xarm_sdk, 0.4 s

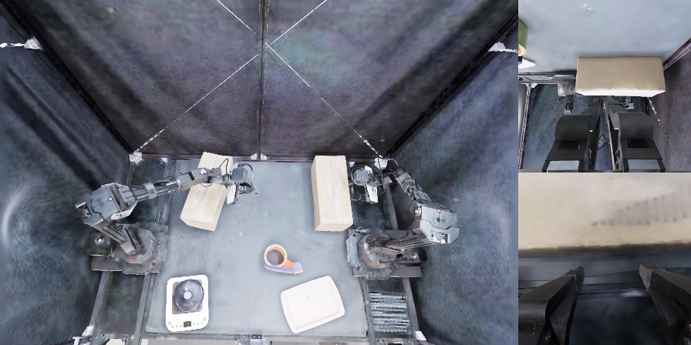R 248 -397 82, 0 57 -82, 100 -1 0, 58. L 200 14 188, -4 -86 -51, 100 -4 -1, 0. Camera -176 11 1143, 43 -1 -90, 2 -100 2
right.set_servo_cartesian([248.1, -397.3, 81.5, -179.7, -34.9, 89.5])
right.set_gripper_position(831)
left.set_servo_cartesian([199.9, 14.3, 188.5, -179.3, 59.5, 88.4])
left.set_gripper_position(0)

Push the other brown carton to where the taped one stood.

right.set_servo_cartesian([242.2, -374.9, 76.4, -178.8, -34.9, 89.1])
right.set_gripper_position(843)
left.set_servo_cartesian([199.8, 14.2, 188.6, -179.4, 59.5, 88.2])
